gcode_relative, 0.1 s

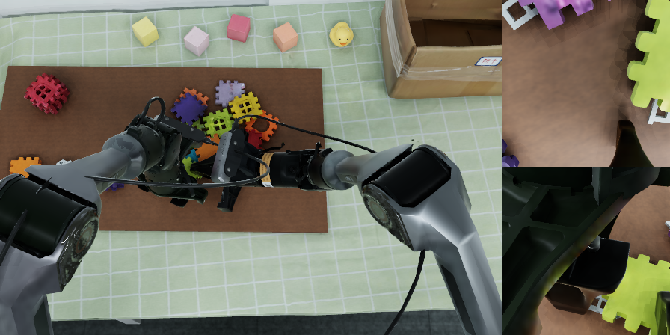R 339 110 30, 19 87 -45, 98 -21 -1, 0. L 298 158 22, -3 2 -100, -44 -90 -1, 37. Camera -3 24 971, 34 -1 -94, -2 -100 0

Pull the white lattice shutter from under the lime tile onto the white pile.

T2 G91 G1 X0.1 Y0.4 Z0.2 A0.0 B0.0 C0.0 S35.6
